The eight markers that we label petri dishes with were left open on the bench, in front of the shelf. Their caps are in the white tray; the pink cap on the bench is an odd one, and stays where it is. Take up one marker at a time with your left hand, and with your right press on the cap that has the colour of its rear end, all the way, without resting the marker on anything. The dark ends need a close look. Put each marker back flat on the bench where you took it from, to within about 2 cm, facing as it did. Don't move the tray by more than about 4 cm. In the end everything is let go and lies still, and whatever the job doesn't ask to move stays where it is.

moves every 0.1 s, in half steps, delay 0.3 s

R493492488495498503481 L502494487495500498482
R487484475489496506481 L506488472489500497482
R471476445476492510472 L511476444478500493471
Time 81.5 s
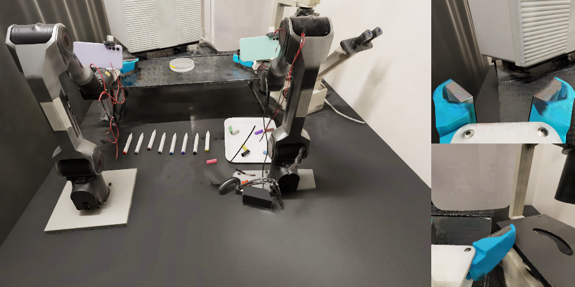C539 R542593506497507600600504503138 L405590496493502600598519507138

R457466423468490512481 L518466423472502490480
R436464391458484515472 L527472391461502486472
R427460373455482517480 L532480371453502484481
R425472361450482517471 L536494357447502485471
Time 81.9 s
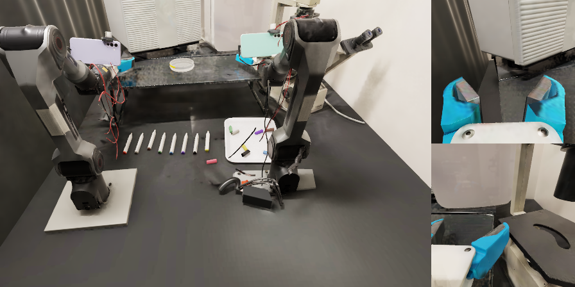C539 R541593501495517598600508504107 L406588490492510599598519506107

R424488355448480514480 L537504352447502485480
R426512354447480510472 L536530353445500486471
R428526355446480506481 L535550355445500486480
R432544362447480503472 L529572365444498489471
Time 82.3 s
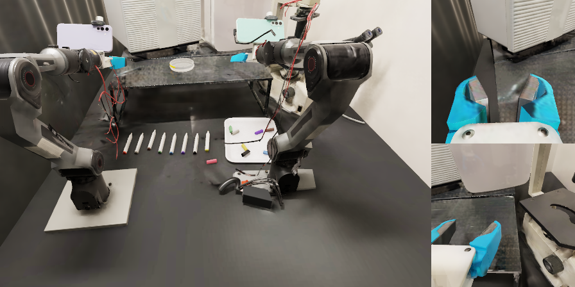C539 R529590480483543589598519509069 L410585469494535594599512502071

R437554366448480500480 L524588374445498490481
R442568377450482495490 L521604394446498492490
R443578383451482492500 L517614408447498494500
R448588401453486488500 L515620429451496496500
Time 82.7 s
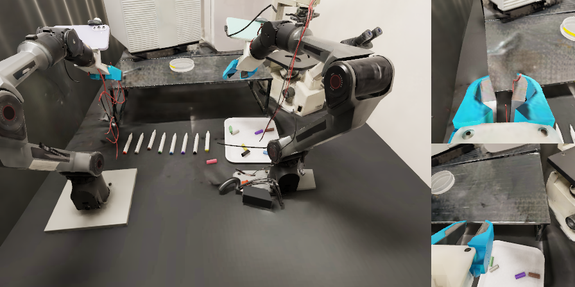C539 R517598456473568568596526513032 L415593446498562578600504500034

R455592415456488485500 L514626441451494496500
R466584434465490485500 L513618455456494498500
R473574449472494485500 L505600466463494499500
R482552466481496490500 L503572476473496501500
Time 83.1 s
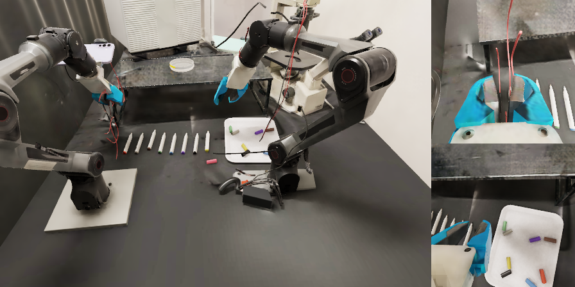C539 R508611436471586542596525515027 L418610432499581559600501501029

R488538477487498493500 L502552486480498501500
R496520488494498497500 L502526495491498500500
R497506495 L502512499
L502506499
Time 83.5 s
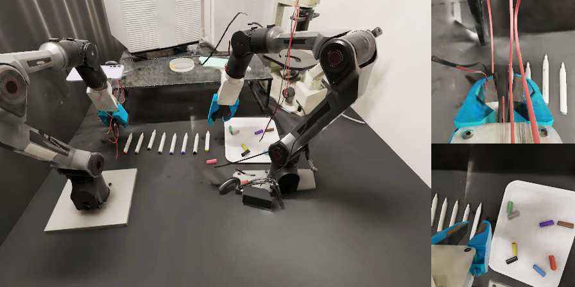C539 R504624428478594526597519514027 L419626427497591540600501503029

R497498499 L502504499
R497496499 L502504499
R498496501 L501504497
R498498501
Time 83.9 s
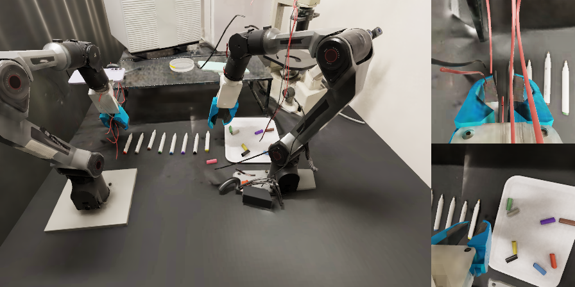C539 R504626427479595524597518514027 L419627427497592539600501504029

hold
hold
hold
hold
R516500505508468489500 L525502500496502500500
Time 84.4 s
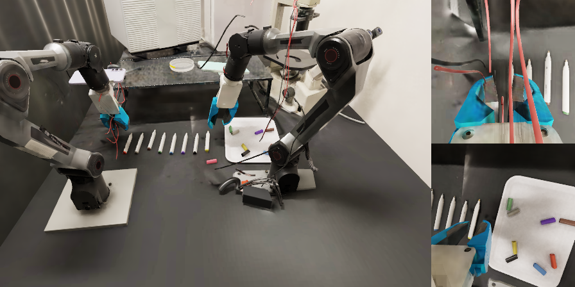C539 R504626427479595523597518514027 L419628426497592538600501504029

R537502510514436479500 L549506499491502500500
R551504512518402470500 L585510498482504500500
R557504509520386465500 L606512501477504499500
R553504506519376463500 L604518500477504499500
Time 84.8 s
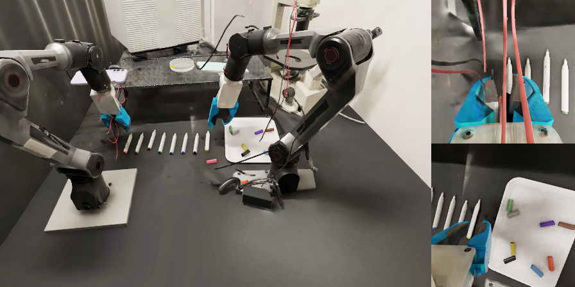C539 R504626427479595524596515523027 L421629426497593537600502503029

R548504506519372463500 L589524498479504500500
R546502510518372466500 L559526496488500499500
R542500512516370467500 L536526495493498499500
R541502510515370468500 L519514497
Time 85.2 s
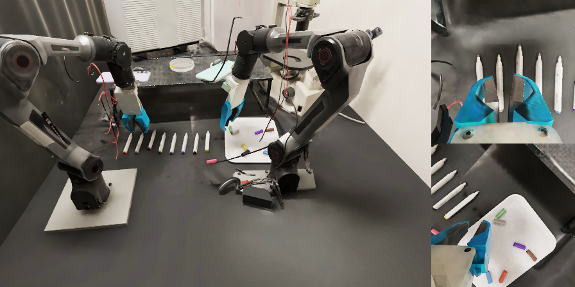C539 R513627429482596521565496576027 L437632427498597526600502499029

R541502510515370468500 L509506500
R540502511516370469500
R542502512516370471500
R543502513516368471500
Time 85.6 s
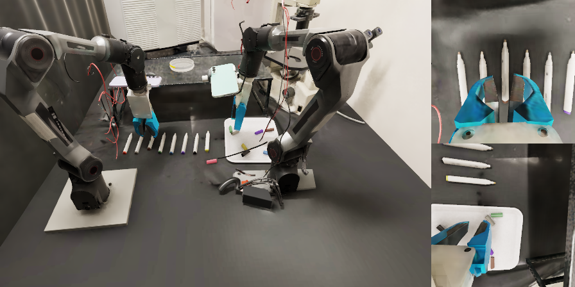C539 R519628431484597516496483598027 L443636426498598522600502499029

R545502513516368471500
R547504512516368469500
R547504512514368470500
R547506512512368471500
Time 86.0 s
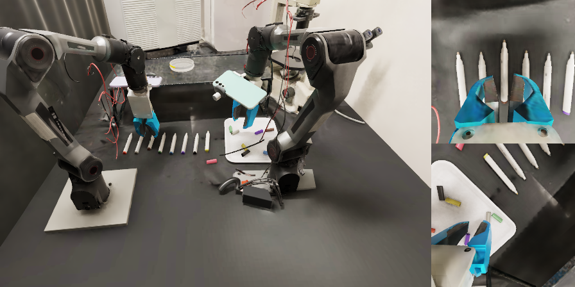C539 R524628432485598514430479568027 L443636426498598522600502499029

R548506509509368470500
R549504511507368471500
R549504512506368472500
R551504516504368473500
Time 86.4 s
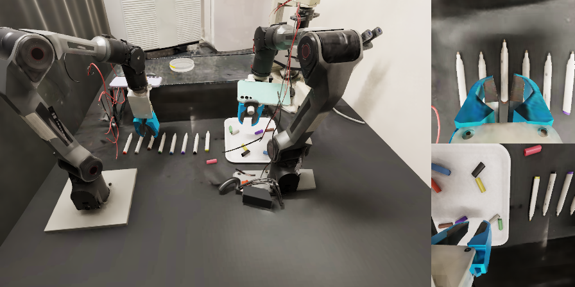C539 R529629433488599512401488501027 L443636426498598522600502499029

R553504515502366474500
R556506516500366478500
R561508518498366479500
R566514518493384483500
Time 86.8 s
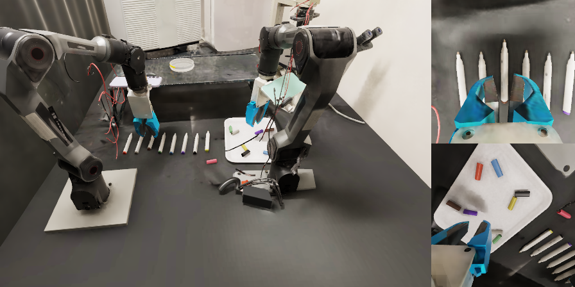C539 R536630434493599508425500434027 L443636426498598522600502499029

R571518519490404485500
R558522517490442489500
R545522513490472494500
R527514508494492497500
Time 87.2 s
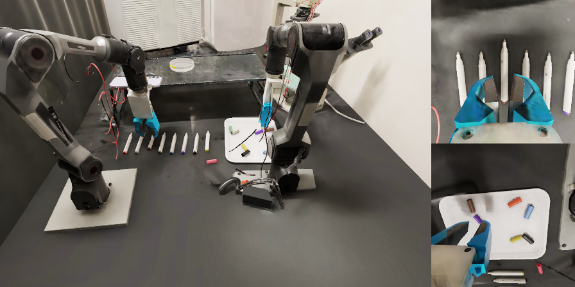C539 R545633436497600502486502401027 L443636426498598522600502499029

R516504510
R510498511
R510496511
R509496509
